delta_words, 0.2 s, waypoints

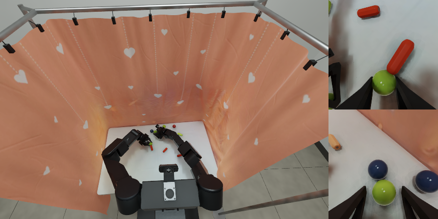R -90 1229 707, -71 56 43, 53 1 85, 52. L -138 1224 584, 62 77 -13, -58 34 -74, 33. Camera 1252, 0 78 63, 100 1 0

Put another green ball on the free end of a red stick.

R right 1 down 1 tipaway 0 close 1 L right 0 ccw 1 close 7
